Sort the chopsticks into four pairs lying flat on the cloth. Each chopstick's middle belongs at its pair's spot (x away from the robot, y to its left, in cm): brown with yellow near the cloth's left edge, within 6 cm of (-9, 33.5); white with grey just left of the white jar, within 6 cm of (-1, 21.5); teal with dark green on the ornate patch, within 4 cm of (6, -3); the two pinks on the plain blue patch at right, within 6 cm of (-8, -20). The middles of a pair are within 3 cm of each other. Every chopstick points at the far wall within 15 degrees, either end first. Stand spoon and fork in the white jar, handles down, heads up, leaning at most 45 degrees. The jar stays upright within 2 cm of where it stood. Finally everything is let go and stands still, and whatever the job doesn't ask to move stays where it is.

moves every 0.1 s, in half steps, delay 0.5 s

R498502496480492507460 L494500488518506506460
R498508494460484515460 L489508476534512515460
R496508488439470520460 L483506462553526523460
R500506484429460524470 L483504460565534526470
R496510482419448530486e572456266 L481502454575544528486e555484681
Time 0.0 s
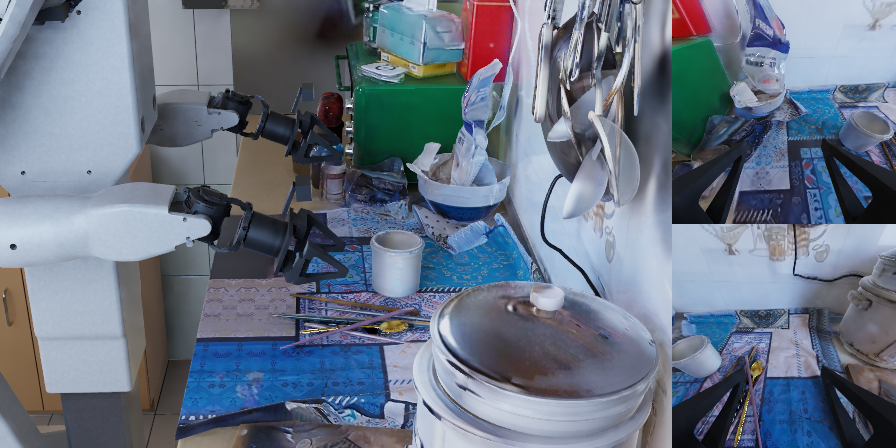C525 R504657557594535504504501400089e345648555 L502657678593535500500500400089e343649672

R495514478407436536500e603426224 L477502445585554532500e591474712
R493516470395422539500e638388185 L473504441593564534500e609474697
R491518462381408543500e677344156 L470504437603574539500e618482657
R487522452369394549500e711298137 L470504435609584539500e642478654
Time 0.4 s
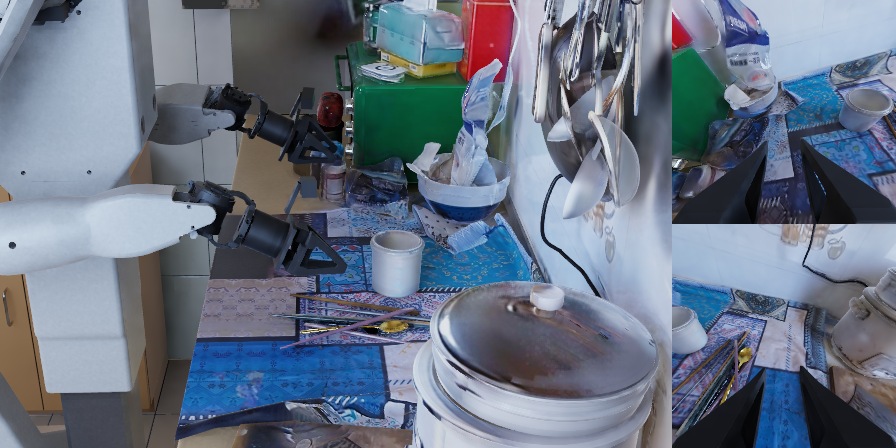C525 R503658554589545503516474405029e348647541 L499658671589546500486526404029e345648684

R484526440357378552500e745256134 L470504439609588539500e678464665
R480530427345360554500e765224143 L472508439607592539500e706454663
R476534411332342558500e777204161 L475508449607598537500e720450644
R473538397326330558500e774200189 L479514451607606537500e721454612
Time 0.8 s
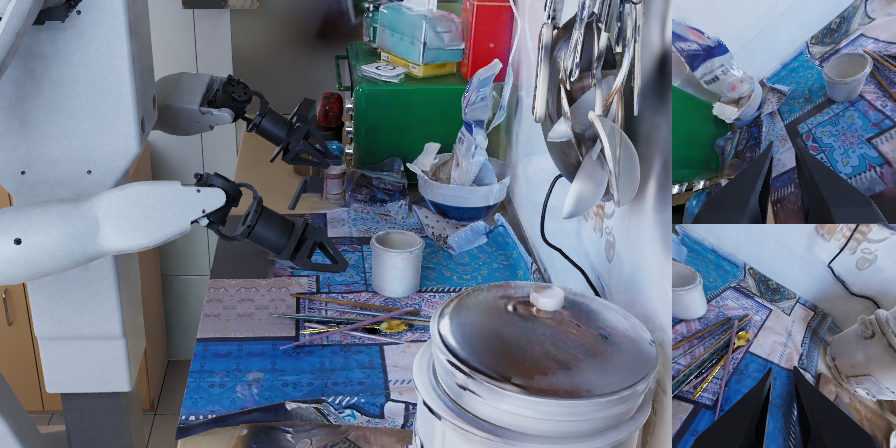C525 R503659556584554508536456418024e355643520 L497658661581558493458550425025e354647703

R469542379329334556500e753210220 L483514470591586530500e674464576
R465548361320322558500e742216250 L483520470595594530500e681466557
R464548345325330554500e716232281 L490514490579572524500e645472540
R460556325317310553500e701244309 L496520482579582524500e653472526
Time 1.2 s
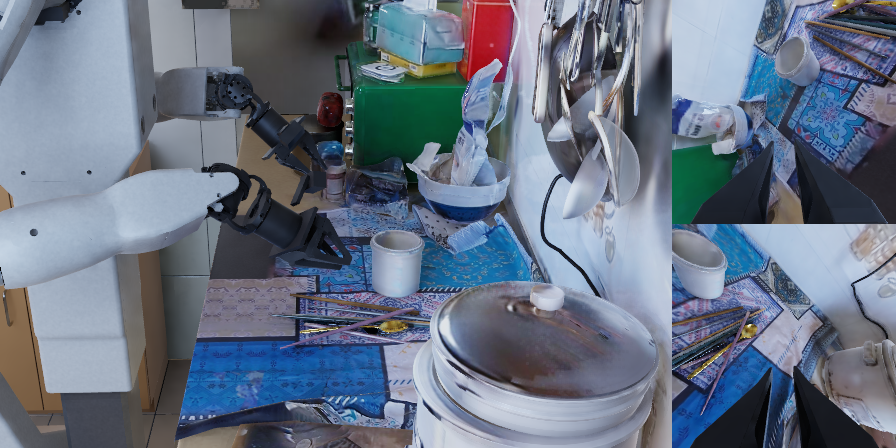C525 R504659560579559516554446435024e366636502 L493659649569571488430562466025e370645717

R459560307313294553500e684266341 L501520468575594526500e662472510
R459562295315282549500e665290368 L507524452571606528500e668472494
R461560287323298546500e637318395 L511518464555584521500e638474493
R462564277325284544500e620350421 L515520454555592523500e647474482
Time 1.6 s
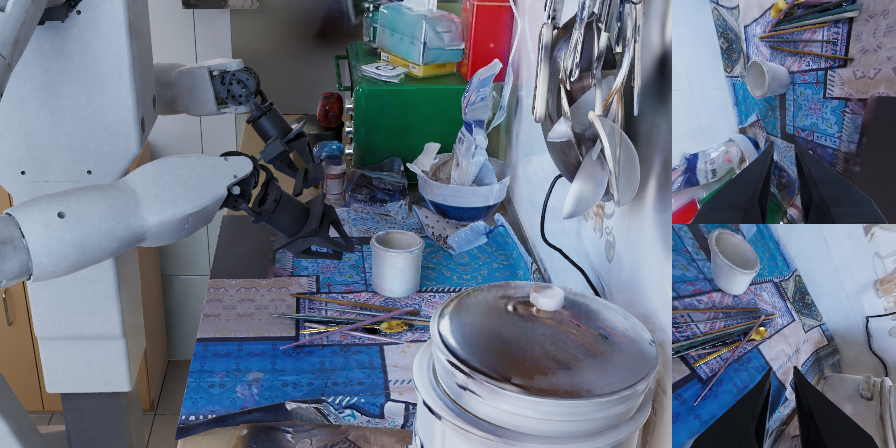C525 R505658567572565525569439460024e380626486 L490660640556581486419558511025e388642725

R462566275333282542500e603382445 L520526440549602527500e653472468
R467558281349304536500e583408460 L523520453537580521500e625472475
R473558289361304535500e577438478 L526522439533588523500e631470461
R479564303379304533500e572462494 L528528429531596525500e637466451
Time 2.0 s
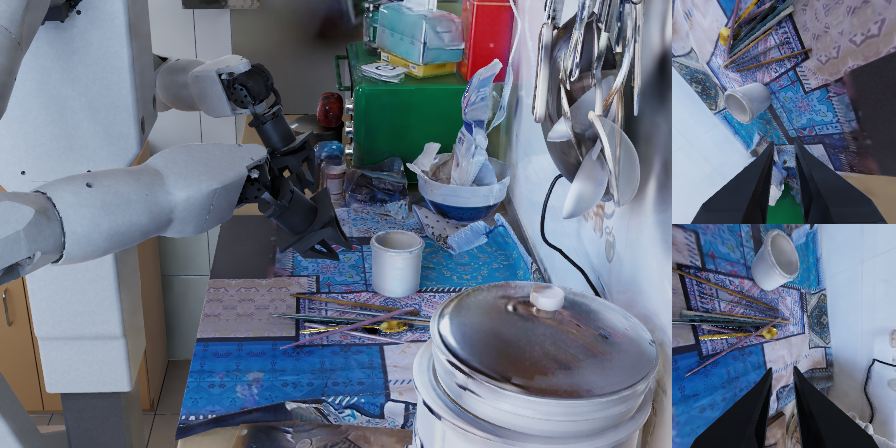C525 R503660569558574534578437503024e394613475 L488664634542590489427541555025e405639726

R484570322397300533500e576482506 L530534421529604529500e644460442
R490582342413324532500e576482508 L530548417523604529500e638458435
R496590358427346528500e588464504 L530558417519604530500e636454429
R501572380439378522500e578462502 L530574431515586524500e614458437
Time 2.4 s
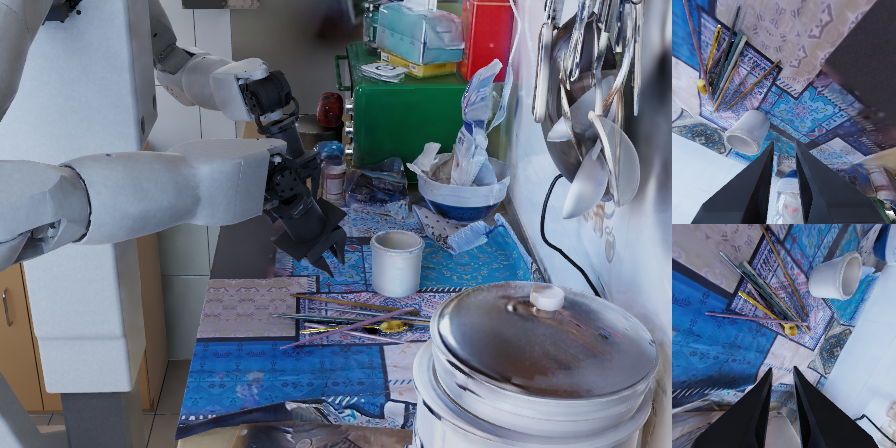C525 R500665561533589531562455564024e404603469 L488668628527596494453519587025e421636724

R505550398452406519500e568460500 L527582445509566520500e591464444
R508532414464430515500e556460497 L523576467506538510500e561474462
R512518430472450511500e546462495 L520556487504510502500
R513508446480468507500e532470495 L514522494
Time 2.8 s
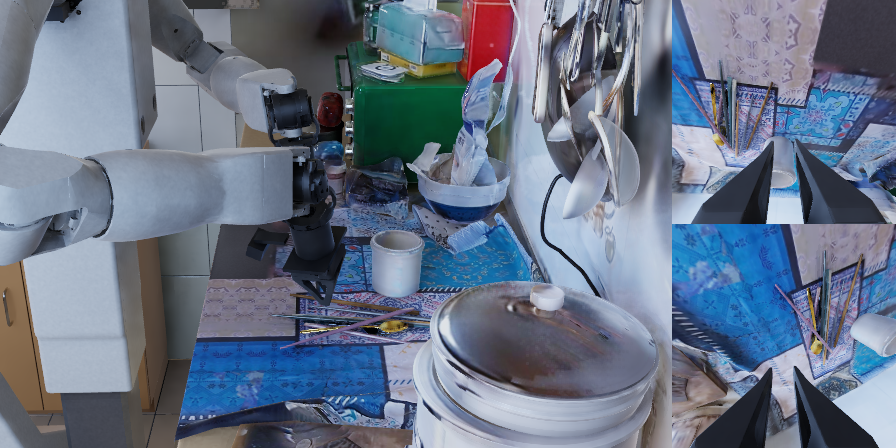C525 R496674551512597519520479596024e411599468 L489676618509600497499503600025e438631718

R513500464488484504500e520480497 L502510494
R514494482494496498500 L498506494
R508496494 L498504492
L498504492
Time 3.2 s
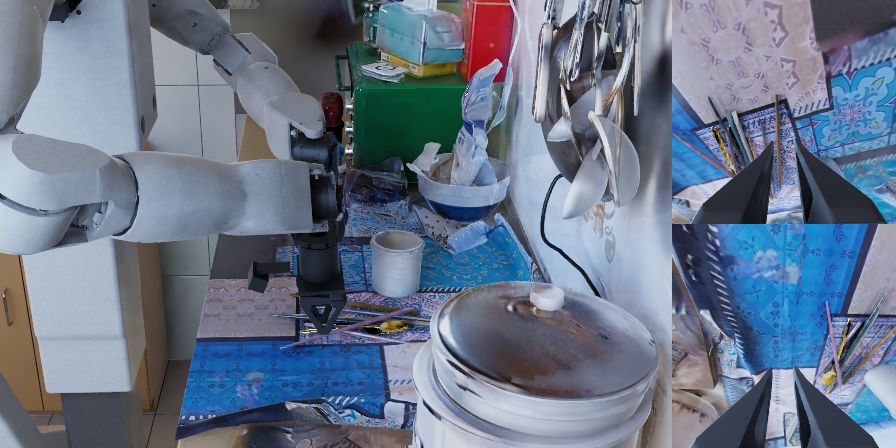C525 R495680543502600506487494599024e417596469 L492690611501600500529499596025e450626711

L498502492
R498504498 L498500496
hold
hold
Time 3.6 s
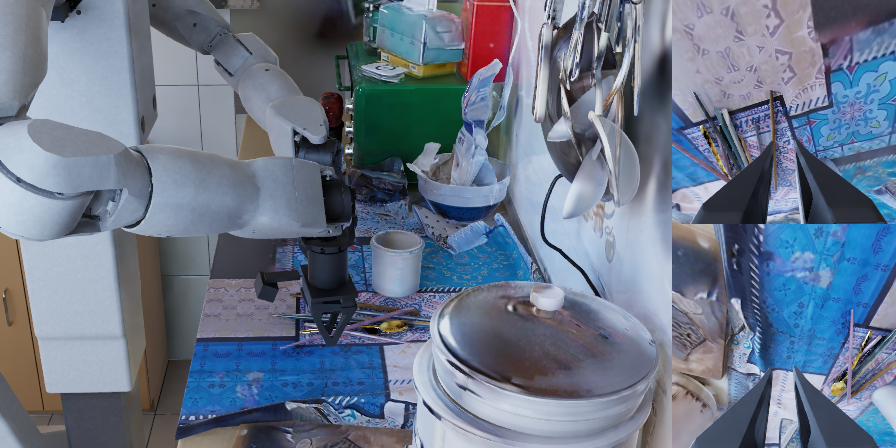C525 R498680538501600500480500598024e420593468 L493691612500600501527499596025e450626711

hold
L498528488
L495554476498500498500
L491554478
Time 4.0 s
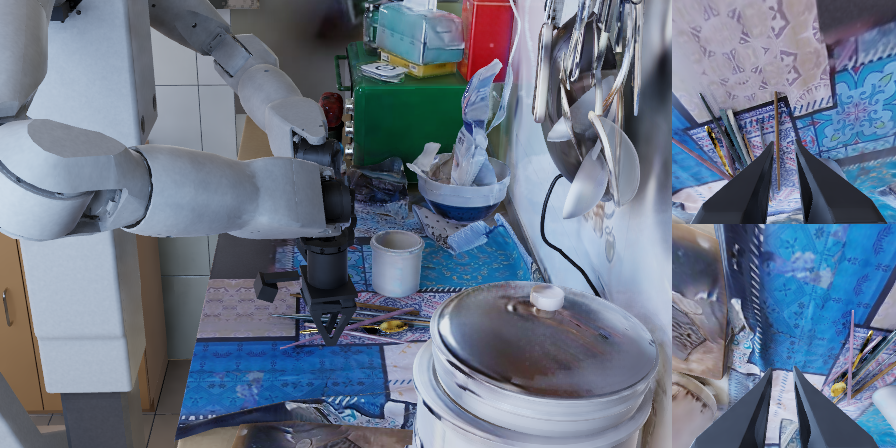C525 R497680538500600500480500598024e420593468 L493691611500600500528500596025e450627709

L486538490e508498490
L498518498e516488500
L514502502
L518496502
L506498502
L504498500
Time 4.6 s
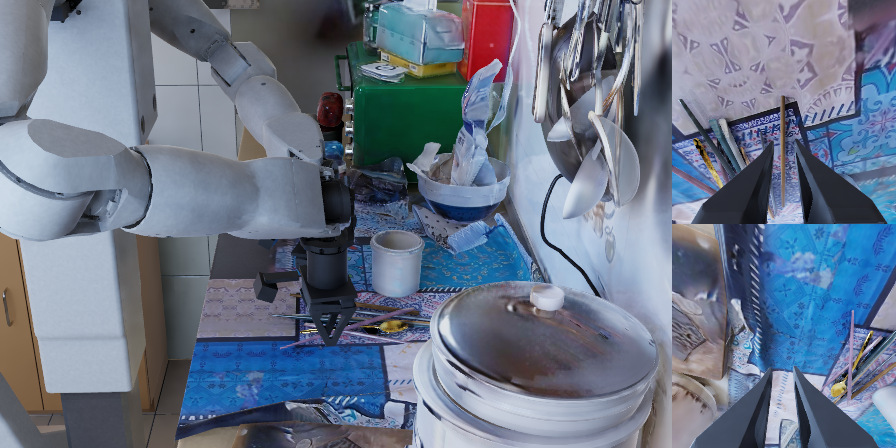C525 R497680538500600500480500598024e420593468 L490702608500600500528500596025e449629707

hold
L504498500
L504498502
L502498502
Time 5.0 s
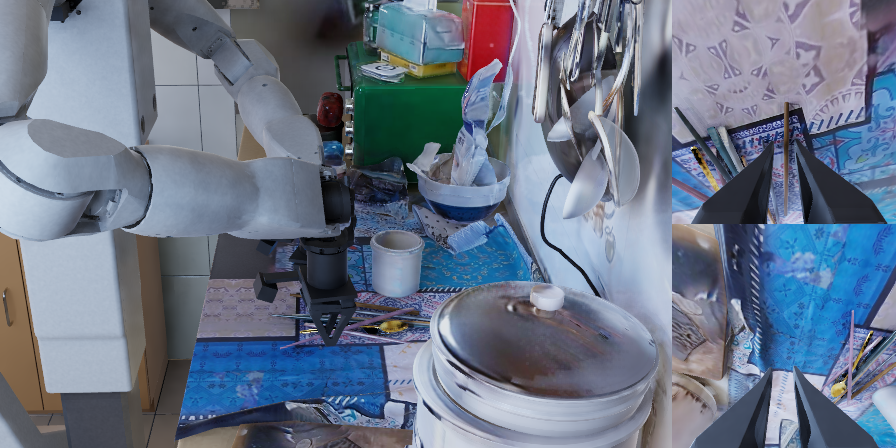C525 R497680538500600500480500598024e420593468 L491702608500600500528500596025e450628707

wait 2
L502502500
L500504498
L500506500
L500508500
L500510500e514490498
L498512500e516488498
L500500500
L500500500
hold
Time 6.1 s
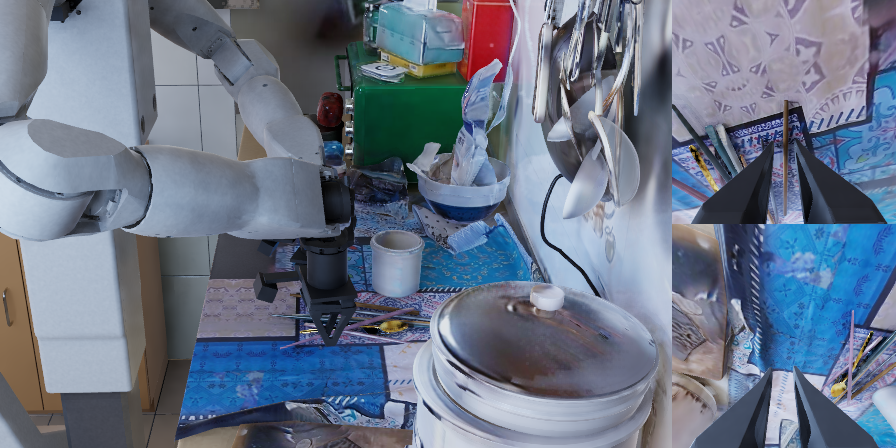C525 R497680538500600500480500598024e420593468 L492702608501600500528500596025e451628707

L496502500
L494506502
L490510502502502502500
L492510502
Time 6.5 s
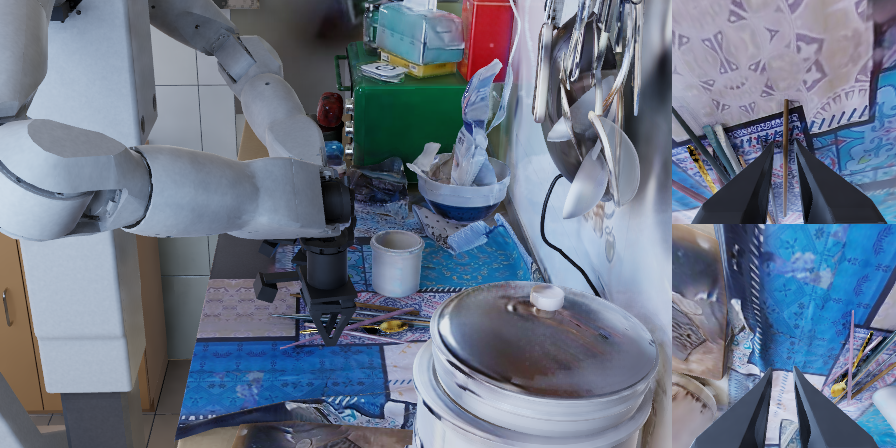C525 R497680538500600500480500598024e420593468 L492703608501600499528500596025e452626707

L494510502
L494510502502500502475
L494510502502500502475e506494500
L496510508504500500488e506494502
L498508508
L498508508
L498508508
L498488506
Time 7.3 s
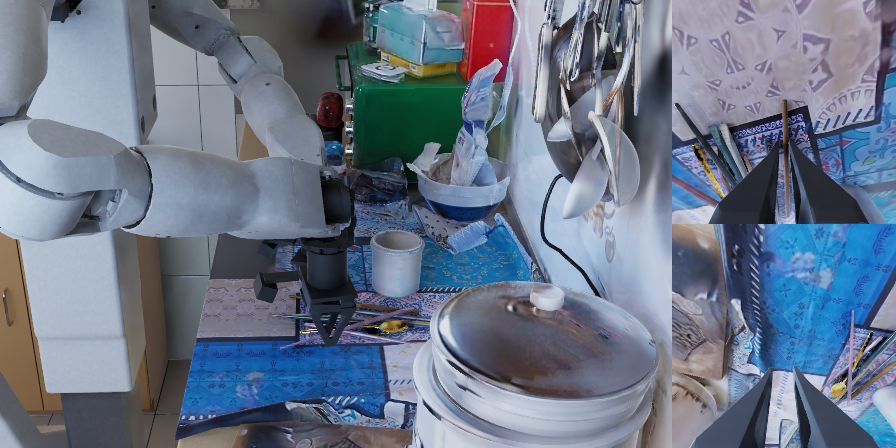C525 R497680538500600500480500598024e420593468 L492703606500600499529501596005e453626706

L496466506
L498444506
L504432498
L512450494
L510476496
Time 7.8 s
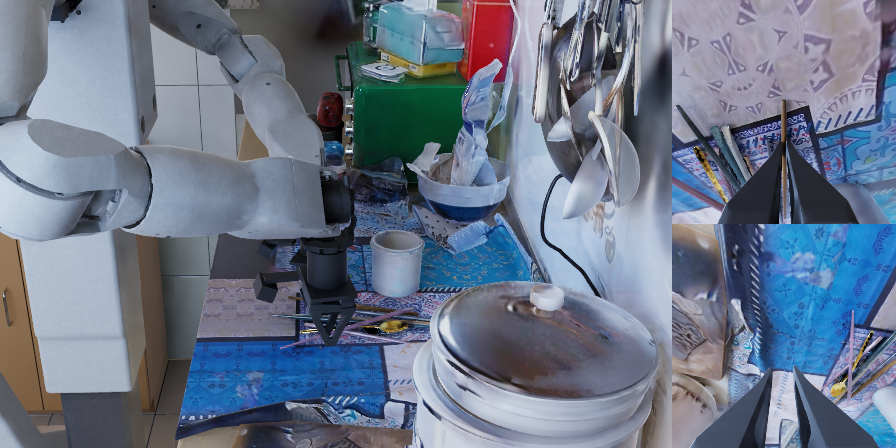C525 R497680538500600500480500598024e420593468 L492703607500600500529500596005e454625706

L502492496
hold
hold
R495504532500496500500 L468496499500498500496
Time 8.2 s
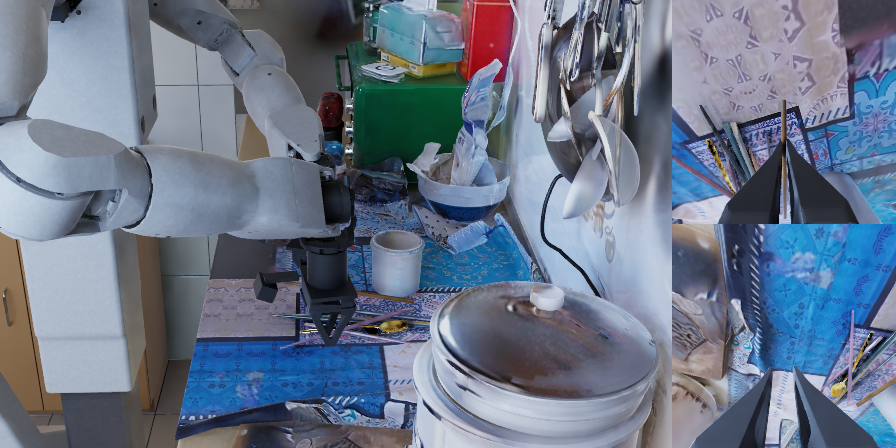C525 R497680538500600500480500598024e420593468 L491693608500600500529500596005e454624708

R488510566502490500500 L436494498498494500496
R481518612504482502500 L396496507498492500496
R478522644504476502500e563550552 L371500519500490502496
R480524648504476500500e571548558 L389502547500488502496
R491520638504478498500 L416500566498488502496
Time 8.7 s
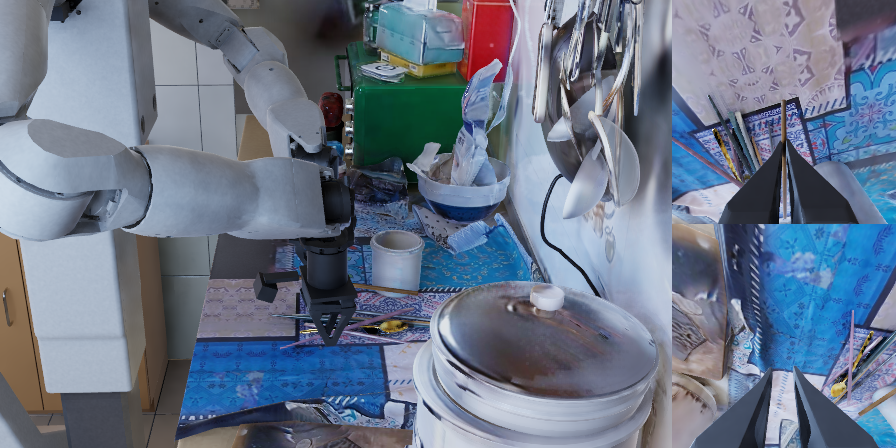C525 R497680537501600498480502598024e421595470 L491693608501600501527499596005e454624710

R506522596502486496500 L461500601500488500496
R503536556502492498500 L493500624502486500496e453450605
R498530518e528492511 L508500640502486498496e449438613
R498514498e528472497 L512498640502488498496e443434607
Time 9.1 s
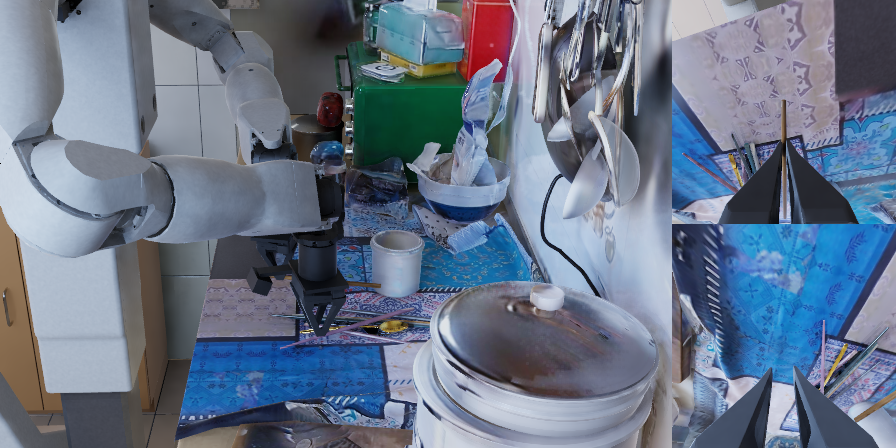C525 R490687559498600499467500594024e428603476 L468692610500600499521501598005e446625718

R508494498e530466495 L509496602502492498496e456452575
R528480497 L509496600500492500496e452452571
R518486498 L508498568
L504498580500494500496
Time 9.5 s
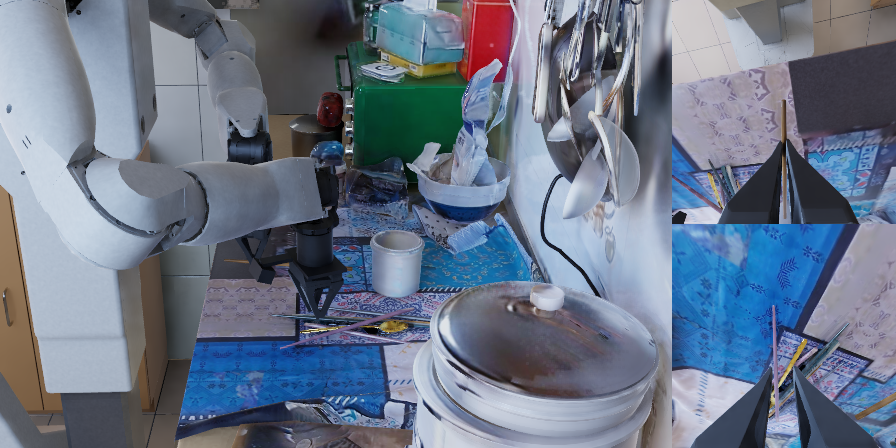C525 R490693574500600500460500592024e436608484 L463693630499600500512500599005e436620733

R492506498e522474497 L505498558
R496504498e526468497 L508496580500492500496
R512492498 L508496560502494498496
R526482501500502494500 L512496586502492498496
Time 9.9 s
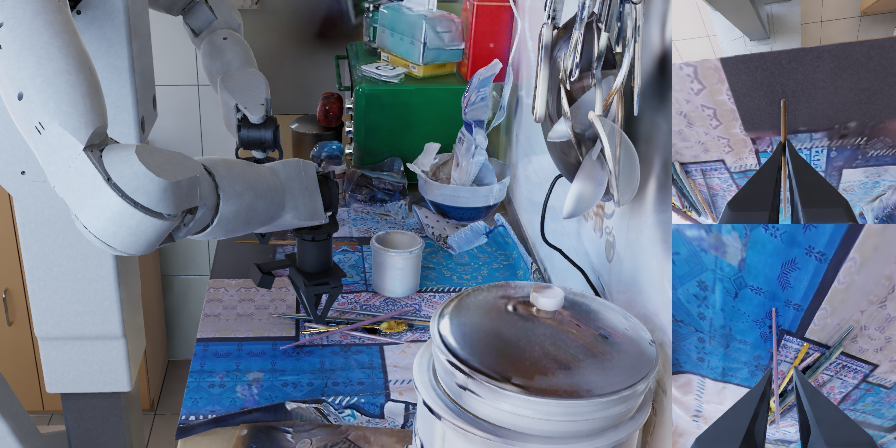C525 R493691574501600501460500592024e439605484 L465692649500600500507500600005e428611747

L511502602500492500496
R484512498e514482498 L513506618500492500496
R488508500e514482498 L511526600506492498496
R508492502 L507544558504494500496
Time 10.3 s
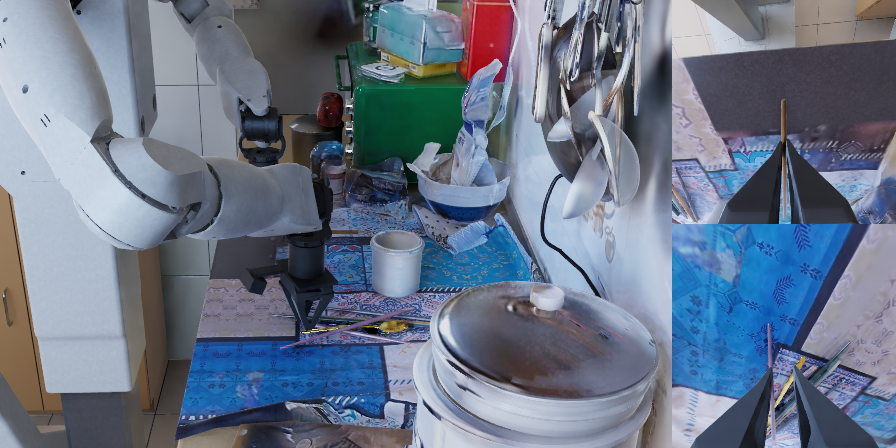C525 R491692574499600501460499592024e441603483 L466692662500600500503500600005e421604755

R516488504 L500540508
R498502500 L496530488e496524490
R490508498 L498518488e496520492
R492506500 L496516490
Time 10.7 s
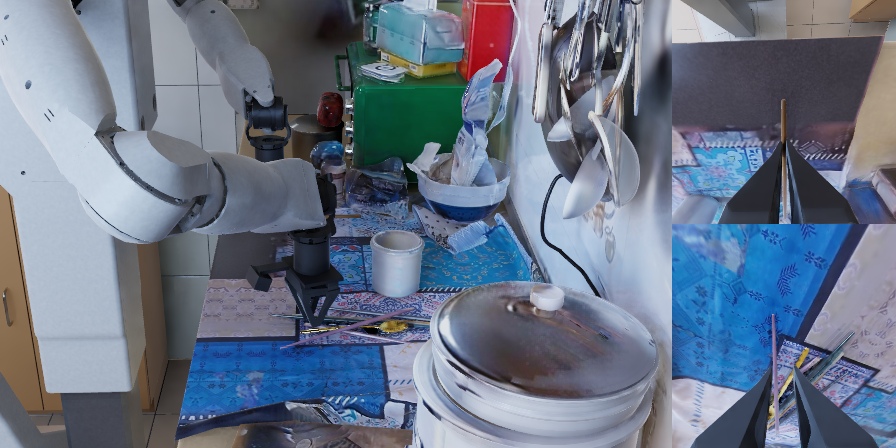C525 R489694573498600499460500591024e442601483 L468694682501600501498499600005e414596762

L496512496
L504506496
L504502492
L504500492
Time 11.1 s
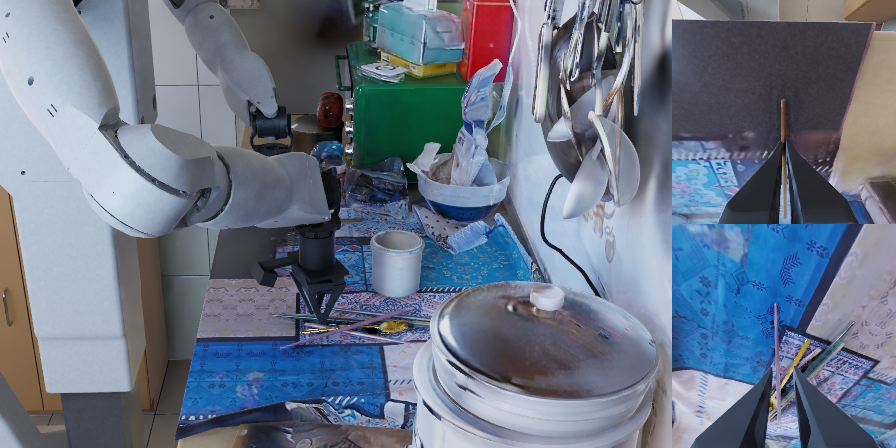C525 R492692573500600500460500592024e444599483 L468700683500600500497500600005e412596762

L502498494
L502498494
L504498494
L502500496
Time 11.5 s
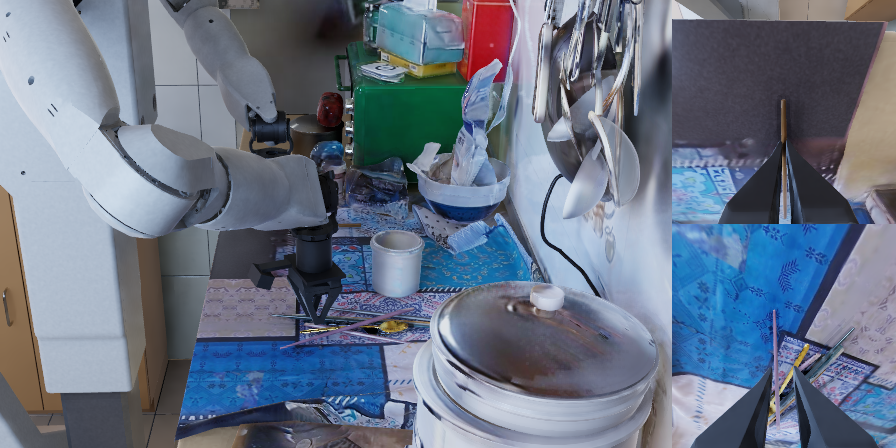C525 R491692573500600500460500592024e443600483 L468702684500600501497499600005e412598762

hold
hold
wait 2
R504520488 L500500500500500500514
R507540478 L500500500500500500509
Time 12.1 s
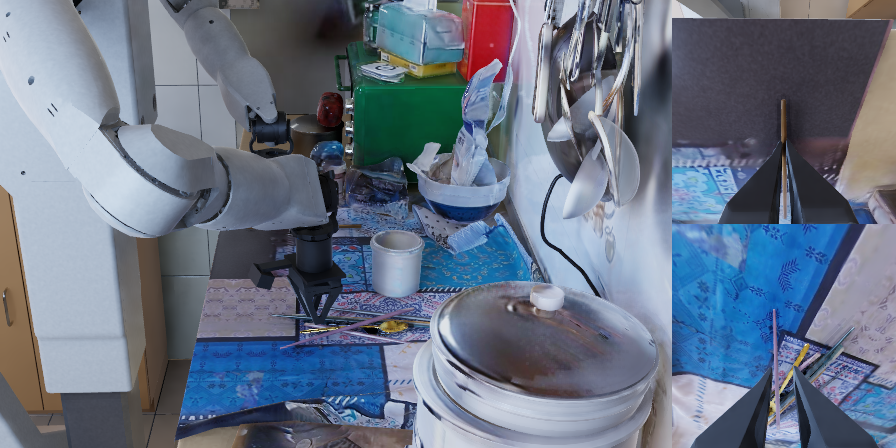C525 R491692573500600500460500592024e443600483 L468702683500600500497500600005e412598762

R505546478 L500478500500500500507
R492542490 L500456500
R492530498 L502434500
R494520506 L506422506
R498514504 L506434510
R496514502 L504450508
